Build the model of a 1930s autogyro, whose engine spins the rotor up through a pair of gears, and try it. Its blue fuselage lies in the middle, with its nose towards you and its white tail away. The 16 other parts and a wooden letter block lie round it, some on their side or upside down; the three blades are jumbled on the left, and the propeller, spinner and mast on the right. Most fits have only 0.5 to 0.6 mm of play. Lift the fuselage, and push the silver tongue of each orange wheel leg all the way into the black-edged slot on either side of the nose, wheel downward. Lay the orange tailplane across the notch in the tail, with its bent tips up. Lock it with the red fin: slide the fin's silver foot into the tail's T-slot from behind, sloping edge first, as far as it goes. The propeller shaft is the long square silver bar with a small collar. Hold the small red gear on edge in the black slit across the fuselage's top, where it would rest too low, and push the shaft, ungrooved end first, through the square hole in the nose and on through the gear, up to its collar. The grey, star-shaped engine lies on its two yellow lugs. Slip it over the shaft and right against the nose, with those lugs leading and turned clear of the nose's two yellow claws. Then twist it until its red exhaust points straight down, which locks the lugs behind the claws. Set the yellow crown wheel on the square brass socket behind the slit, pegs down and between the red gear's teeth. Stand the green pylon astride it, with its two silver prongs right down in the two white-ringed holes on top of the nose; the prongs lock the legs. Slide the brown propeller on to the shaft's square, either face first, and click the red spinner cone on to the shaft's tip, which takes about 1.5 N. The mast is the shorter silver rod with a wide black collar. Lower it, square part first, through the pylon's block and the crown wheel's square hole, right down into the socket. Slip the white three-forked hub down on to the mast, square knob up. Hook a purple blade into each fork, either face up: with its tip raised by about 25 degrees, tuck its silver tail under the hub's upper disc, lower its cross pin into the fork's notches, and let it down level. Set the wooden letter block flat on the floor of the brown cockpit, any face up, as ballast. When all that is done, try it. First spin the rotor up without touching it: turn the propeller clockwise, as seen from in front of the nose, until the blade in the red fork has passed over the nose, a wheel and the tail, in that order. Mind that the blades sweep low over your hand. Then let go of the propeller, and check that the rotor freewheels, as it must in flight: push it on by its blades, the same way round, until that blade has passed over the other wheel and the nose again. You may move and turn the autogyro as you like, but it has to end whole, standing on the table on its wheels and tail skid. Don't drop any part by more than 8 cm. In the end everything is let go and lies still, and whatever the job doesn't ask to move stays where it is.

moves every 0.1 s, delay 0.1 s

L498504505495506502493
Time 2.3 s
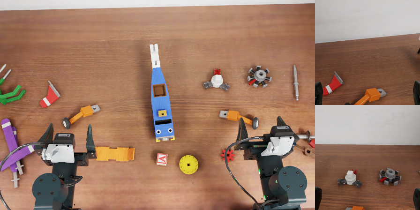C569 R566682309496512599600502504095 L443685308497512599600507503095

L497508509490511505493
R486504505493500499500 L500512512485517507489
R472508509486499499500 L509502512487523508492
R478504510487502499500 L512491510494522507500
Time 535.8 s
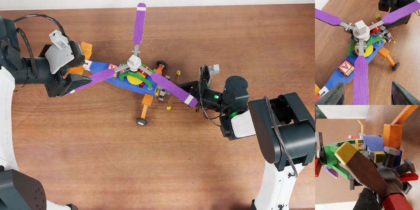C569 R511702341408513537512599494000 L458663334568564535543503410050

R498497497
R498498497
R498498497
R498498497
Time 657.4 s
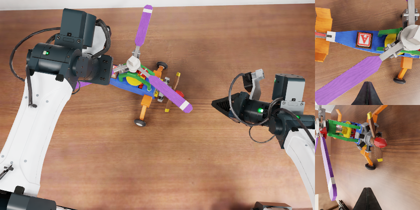C569 R538685322422550538554584501000 L463670339507590543599501483000

L495517511498498501500
L495518510497498501500
L494519509497498501500
L494520509497498500500
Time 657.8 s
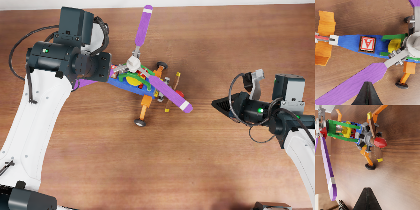C569 R538685322422550538554584501000 L462671342506589544599501485000

L495519507497498500500
L497519504496499501500
L498520502495499501500
L498519502495499501500
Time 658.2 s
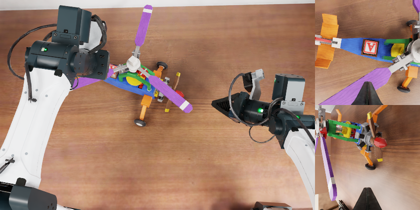C569 R538685322422550538554584501000 L461671343506589546599501486000

L498519502495499501500
L499518502496499500500
L499515501497499500500
L498510499
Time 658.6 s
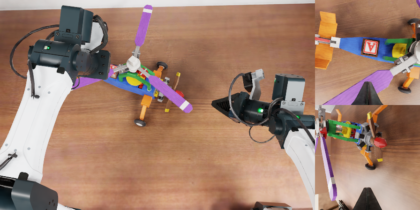C569 R538685322422550538554584501000 L461674344505590544599501486000

L499506499
L499503500
hold
hold
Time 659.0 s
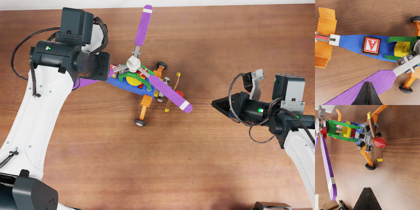C569 R538685322422550538554584501000 L461675343505590543599501486000

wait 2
L499491510
L497482519500499500500
L498493522
L499507519504499500500
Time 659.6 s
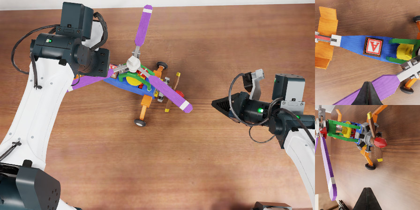C569 R538685322422550538554584501000 L460676346504592540599501488000

L500518510
L500528501
L500526493
L500520488
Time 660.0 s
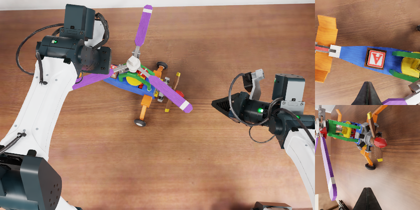C569 R538685322422550538554584501000 L460683350504590543599501488000

L503509478499502500500
L506497470501503500500
L512485468504505499500
L517481468506507499500
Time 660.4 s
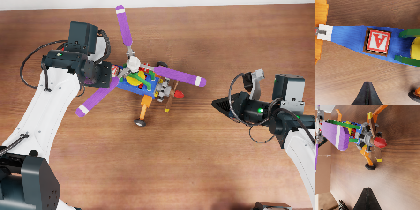C569 R538685322422550538554584501000 L459690343504592538599501488000

L521484472505508499500
L521488476503508500500
L519490482503508500500
L518491484503507500500
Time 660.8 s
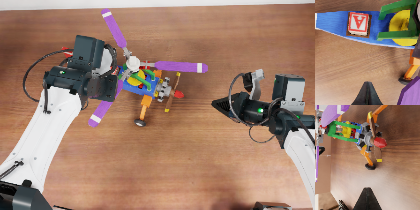C569 R538685322422550538554584501000 L465688334507591540598501481000

L517490486503507499500
L517489487503507499500
L514479490503506499500
L512470491503505500500
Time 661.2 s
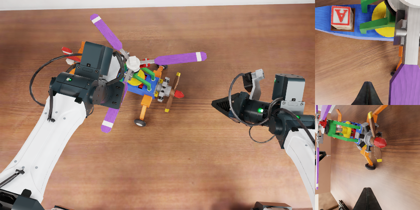C569 R538685322422550538554584501000 L470688330509592539597501475000

L508458495503503499500
L508445503507502498500
L507454505508502498500
L506469503507502498500
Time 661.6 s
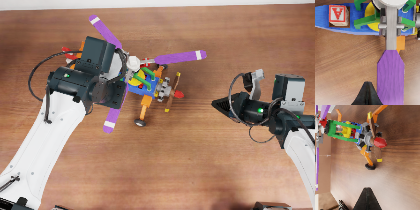C569 R538685322422550538554584501000 L471681328510592537596501473000

L505480500504502499500
L505482500504502499500
L505481501505502499500
L505482501505502499500
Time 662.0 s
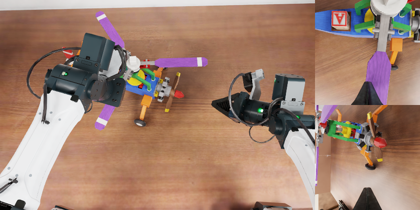C569 R538685322422550538554584501000 L471678329510592538596501473000

L503484500504501499500
L502489500503501499500
L501493500
hold
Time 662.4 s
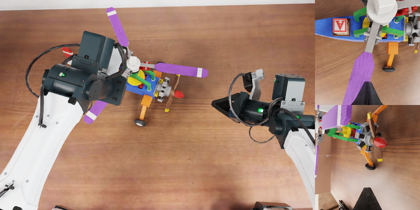C569 R538685322422550538554584501000 L472675329511591541596501472000

hold
hold
hold
hold
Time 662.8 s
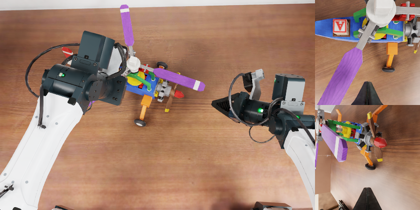C569 R538685322422550538554584501000 L472674329511590541596501472000

hold
hold
hold
hold
